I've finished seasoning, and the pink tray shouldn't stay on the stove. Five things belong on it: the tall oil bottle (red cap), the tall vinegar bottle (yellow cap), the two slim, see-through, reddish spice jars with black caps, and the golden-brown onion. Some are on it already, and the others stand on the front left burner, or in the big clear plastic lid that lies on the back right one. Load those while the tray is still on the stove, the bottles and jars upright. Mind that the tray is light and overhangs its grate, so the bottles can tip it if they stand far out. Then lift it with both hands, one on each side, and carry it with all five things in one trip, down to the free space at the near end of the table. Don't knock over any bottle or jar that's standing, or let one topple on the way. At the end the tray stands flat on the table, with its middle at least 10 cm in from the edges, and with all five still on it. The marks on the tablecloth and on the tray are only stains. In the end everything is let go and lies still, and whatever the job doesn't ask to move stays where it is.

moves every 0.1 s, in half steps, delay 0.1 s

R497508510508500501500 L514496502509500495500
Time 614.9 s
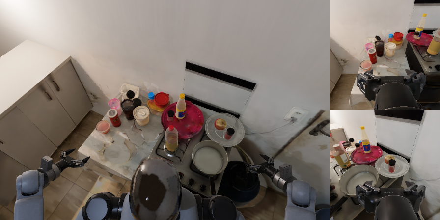C555 R609763357472560575594503533102e599725216 L383762367537560571589500455102e377728227

R495514519517498504500 L531494506517500492500
R487538548523506507494e497524505 L574492512528504486500e542518470
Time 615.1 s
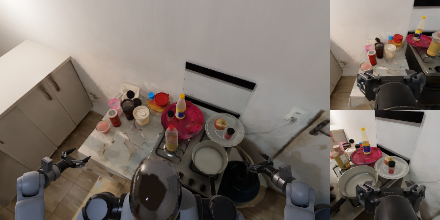C555 R609764359471556577594502534102e599726216 L385762368538556574589500455102e379730226

R485554579527516506494e504540516 L614488519538508481500e552530469
R467566595515524506483 L637500515528514482500
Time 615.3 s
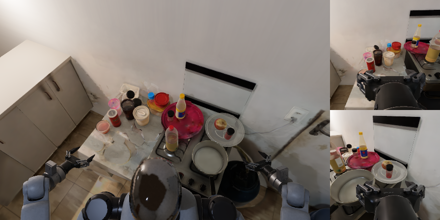C555 R609768365475548584596499529100e599730217 L393760370541544580589501453102e383733223

R457564611505530503486 L644500520520518487500
R450552606501526504483 L648500522513522492500
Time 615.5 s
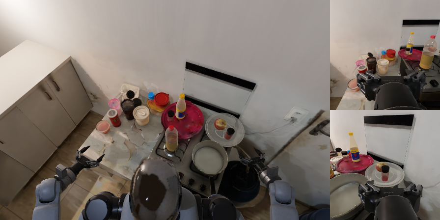C555 R609775375485544588599499517090e601735221 L407761372548534581586500449102e386736222

R452548593501524504490 L648504520507522495500
R467534565500516502491 L648504520506524497500
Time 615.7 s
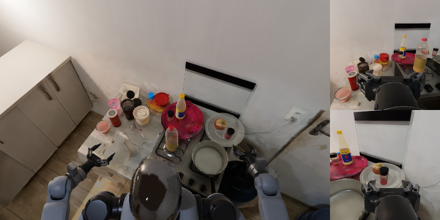C555 R606780386495544590600500506080e606741228 L421761374554530579582500443102e384739225

R470522543500508502495e535506548 L648506518502526498500
R487510522e526490527 L646508518500526498500
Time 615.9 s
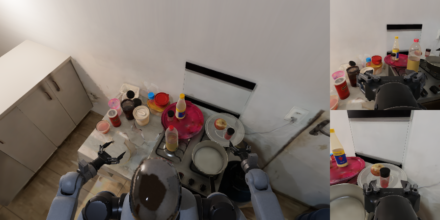C555 R603783391498544590600500502076e608744233 L433762376559528576579501438102e380741229

R487506506 L644510516500524500500
R496502501 L644510516500524500500
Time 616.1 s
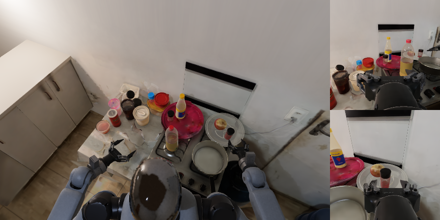C555 R602784394501544590600500499074e611743236 L447763379566528570573500432102e372743239

R496502501 L645508514500526500500
R496502501 L631510514500524500500
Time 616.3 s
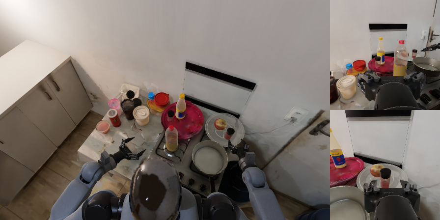C555 R602784394501544590600500499074e611743236 L466764381573528563565500424102e363744257

R496502499 L615514514500520500500
Re508486503 L580510511500514500500
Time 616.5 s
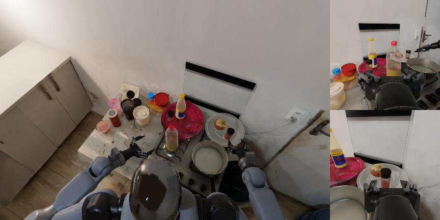C555 R602784394500544590600500499074e612743236 L479765383577528557559500419102e358745274

Re510486503 L551508507500510500500
L523504507
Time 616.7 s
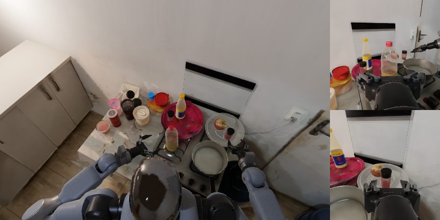C555 R601784394500544590600501499074e612742236 L486766383580528553556500417102e358747282

R502496502 L506502501
R502496502
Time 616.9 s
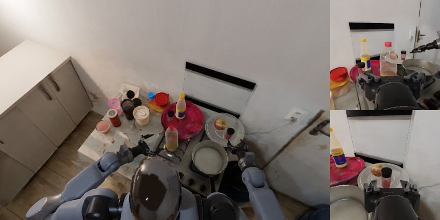C555 R601785393500544590600501500074e612741236 L489766384581527552554500416102e359750285

hold
hold
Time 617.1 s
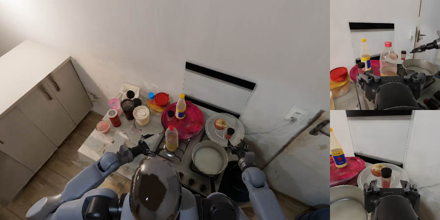C555 R601784394500544590600501500074e612741236 L489766384581527552554500416102e359750285

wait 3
R500508516 L518506512
R498516533 L536510523
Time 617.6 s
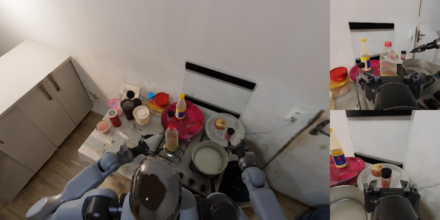C555 R601784394500544590600501500074e613741237 L489766384581527552554500416102e359750285

R498532557 L562518542
R498542573 L580524555
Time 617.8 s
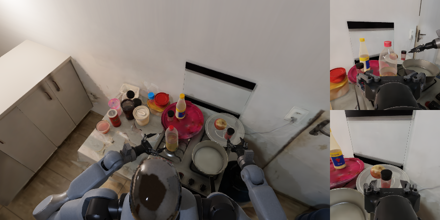C555 R601785399500543590600501499074e616741242 L494768387581528552554501416102e364758290

R501536563 L571522549e555554579
R502530546 L554518539e534524568
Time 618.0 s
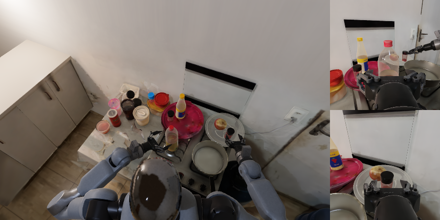C555 R601789406500543590600501499074e620742250 L502770393581528552554501416102e371767298

R500522532 L534514528
R501518524 L527510518
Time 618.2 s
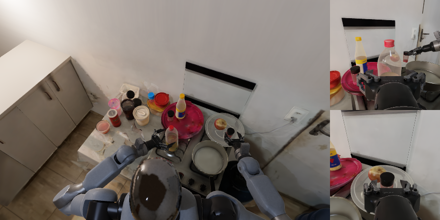C555 R601791410500543590600501500074e622742256 L507772396581527552554500416102e374769304

R500512512498500500460 L512506512500500502460
R500508502498500500460 L505502505500500500460e489482520
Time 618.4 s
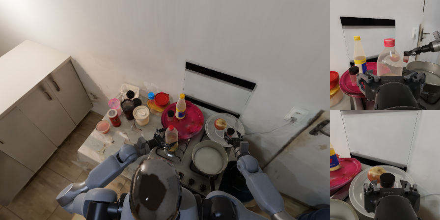C555 R601792412500543590600501500068e623742258 L509773398581528552554500416097e376770306

R500508498498500500460 L500500502500500500460e486480514
R500508498498500500460 L498502500500500502460
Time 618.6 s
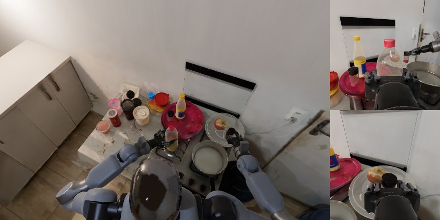C555 R601792413500543590600501500046e623742258 L510773398581527552554500416072e376769307

R500508498498500500460 L498502502500498500460
R500508498498500500460 L498502502500498500460
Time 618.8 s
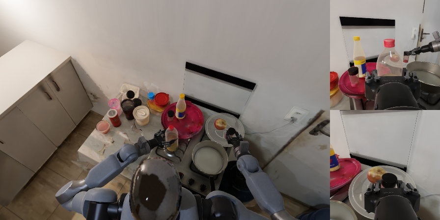C555 R601792413500543590600501500046e623742259 L510773398581527552554500416069e375768308

R500508498 L498502502500500500460
R500508498
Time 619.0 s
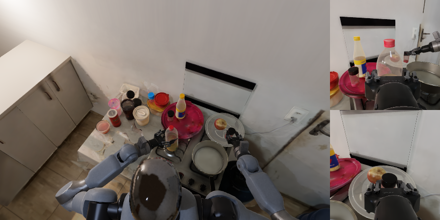C555 R601792413500543590600501500046e623742259 L510773398581527552554500416069e375768308

R500506498
R500506498
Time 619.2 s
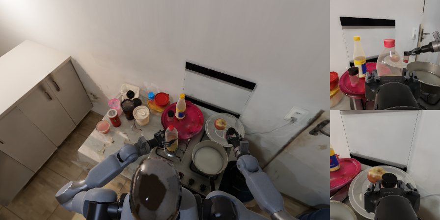C555 R601792413500543590600501500046e623742259 L510772398581527552554500416069e375768308

R500506498
R500488498
R500470498
R484440502502496500490
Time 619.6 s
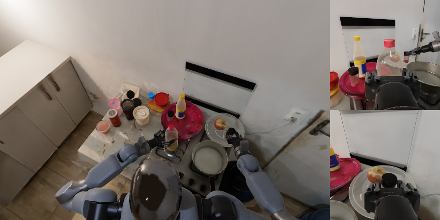C555 R601792412500545589600501499046e623742259 L510773398581527552554500416069e375768308

R467412509504494499490
R428422516506490499490
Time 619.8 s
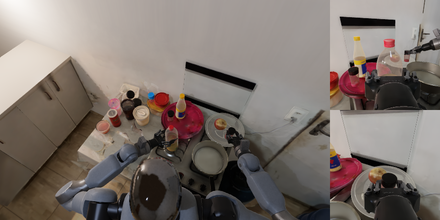C555 R599787412499546589600501500046e624741259 L510773398581527552554500416069e375768308

R394444523506486499490
R372466540504480499490
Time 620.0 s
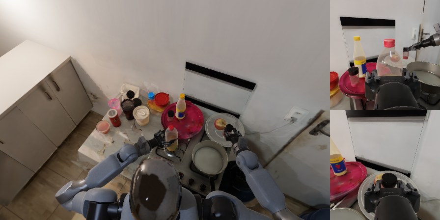C555 R595782413498545589600501502046e625740260 L510773398581527552554500416069e375768308

R371470558504476499490
R389470586504476499490e489560611
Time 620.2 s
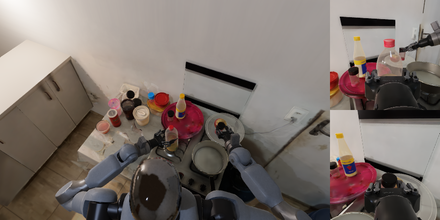C555 R579779418490545588599501511046e627740270 L510773398581527552554500416069e375768308

R406470608504478501490e468584621
R418470620504480501490
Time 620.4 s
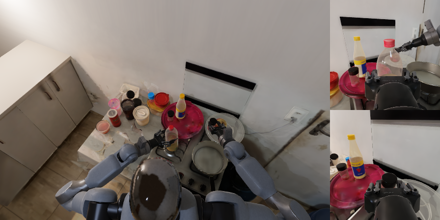C555 R570779423484546587598500518046e626744278 L510773398581527552554500416069e375768308

R422470624504480501490
R428472621505482503490
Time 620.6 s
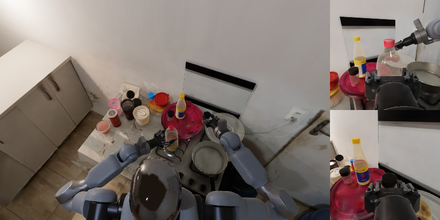C555 R559777438475546585596500528046e621754294 L510773398581527552554500416069e375768308

R434474618504482501490e463500624
R448500592502486502490e475484596
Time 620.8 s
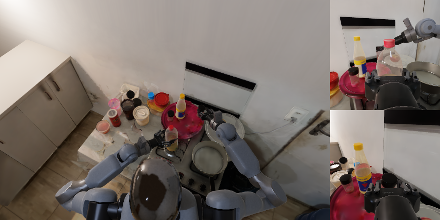C555 R554775447471545584595501533046e617757304 L510773398581527552554500416069e375768308

R465518571502490500490
R481556539
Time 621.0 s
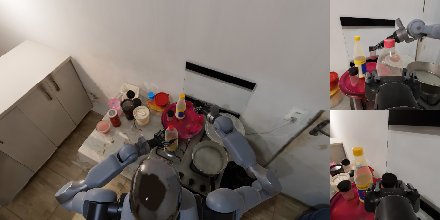C555 R547776458465545582592501539046e614756315 L510773398581527552554500416069e375768308

R491572521
R497572506
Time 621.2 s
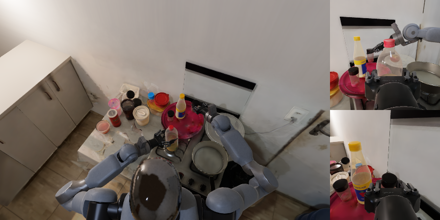C555 R545780461464544582591500540046e612756318 L510773398581527552554500416069e375768308

R496556501e500502500
R496528503e504494501
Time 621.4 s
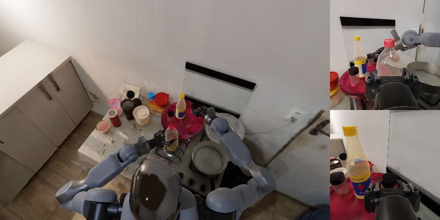C555 R545790461464545582592501540046e611758318 L510773398581527552554500416069e375768308

R500516502
R503504504
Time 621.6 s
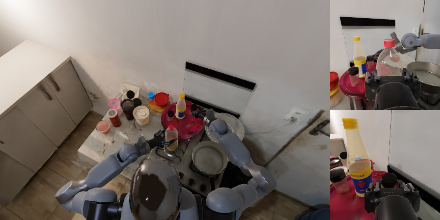C555 R544793461463544582591501541046e611758318 L510773398581527552554500416069e375768308

hold
hold
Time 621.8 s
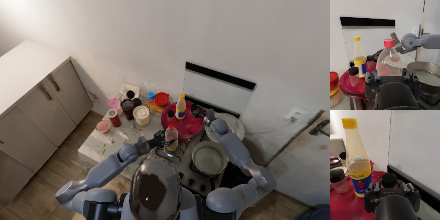C555 R544793462463544582591501541046e611758318 L510773398581527552554500416069e375768308

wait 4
R502502500500500500520 L500484500
R502502500500500500520 L500466500
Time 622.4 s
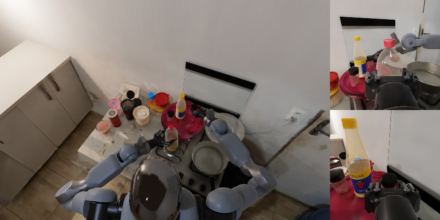C555 R545793462463544582591501541046e611758318 L509773398581528552554500416069e375768308

R506494485500500500517 L505436507
R508478473502500502506 L512406512504500497490e503482554
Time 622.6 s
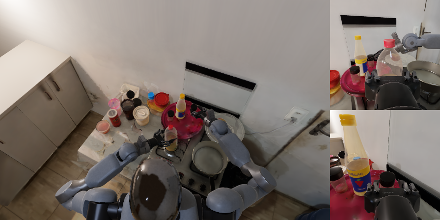C555 R545794462464545582592501540059e611758318 L509772398580530552554500416069e375768309

R527464450500502500500 L523416533505498495490e513484567
R543454433498504500500e554454440 L531452546504498497490
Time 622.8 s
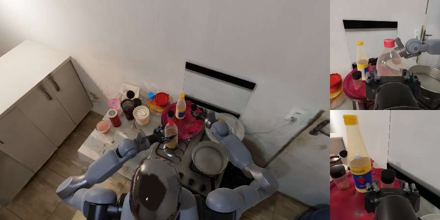C555 R547794457464546581592501540064e614756314 L509763402579530553555500417069e376767315

R566458422494508497511e559442429 L541478577502496498490
R582470418489514495511 L547478605501492496490e560500587
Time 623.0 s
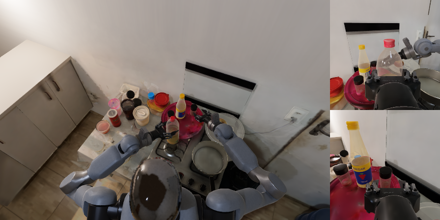C555 R553791450467548581593502537066e619752308 L512761408579530554556500417069e380767322

R587478417485518496516 L545486609501492496490e554488585
R590482421483518494511 L542492599502494498490
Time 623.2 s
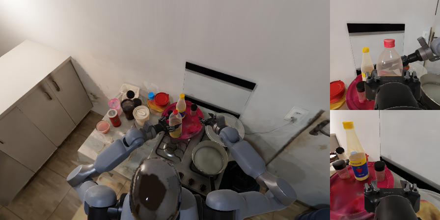C555 R563790441473553580595503531075e624745300 L517760419577529557559500419069e386767330

R592482423483518492516 L531516564
R595482424483518492511 L521534533502498498490
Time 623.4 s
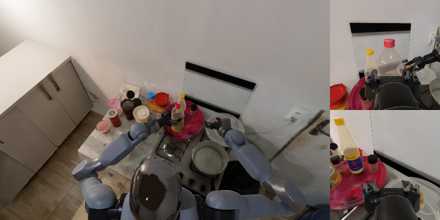C555 R573790432479560577597503524084e628738293 L520761428576529558561500421069e390766336

R581482432485516494513 L512544511e491488505
R573484441487514496508 L512536496e484484504
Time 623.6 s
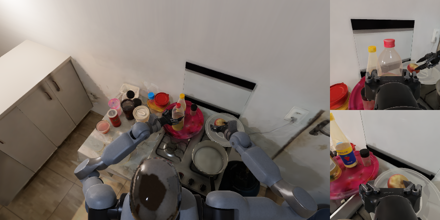C555 R582790424486566574599502517093e631730287 L521767431575530559562500421069e391766337

R549486459492510497508 L506518497
R533486477495506497500 L508506497
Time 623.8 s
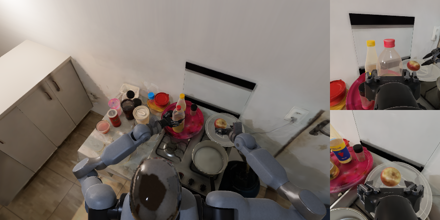C555 R590790418491570571599502512098e633722283 L521771431575529559562500421069e390765337

R509486493 L507500495
R500486502 L507498495e497492505
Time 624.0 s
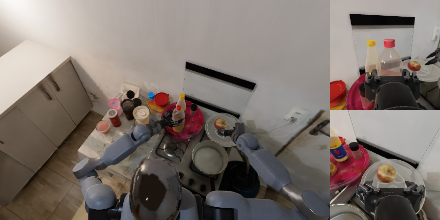C555 R593790416493571570600501510101e633719282 L521771432575528560562501422069e390765337

R494488503 L507498493e497492505
R494488503 L507498493
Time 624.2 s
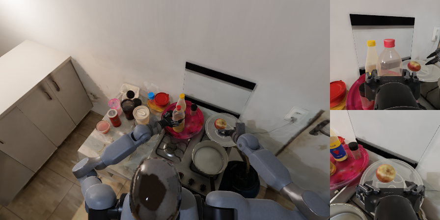C555 R593789416493571570600501510101e633719281 L521771432575528560562501421069e389764337

R496492503 L505498493
R496496503 L505498493
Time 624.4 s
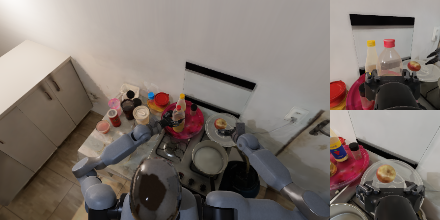C555 R593789416493571570600501510101e633718281 L521771432575528560562501421069e389764338

R498498502 L505498493
L505498495
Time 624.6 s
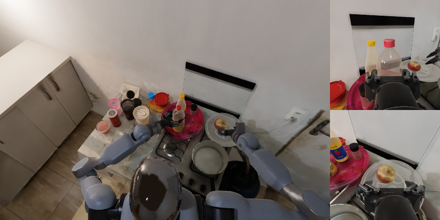C555 R592788416493571570600501510101e633718281 L521771432575528560562501421069e389764338

L505498495
L504498497
hold
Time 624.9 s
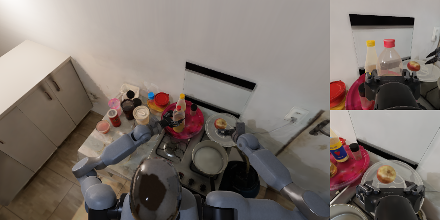C555 R592788416493571570600501510101e633718281 L522771431575528559562501421069e389764338

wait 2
R498512514 L502498500500500500529
R496526529 L502498500500500500529
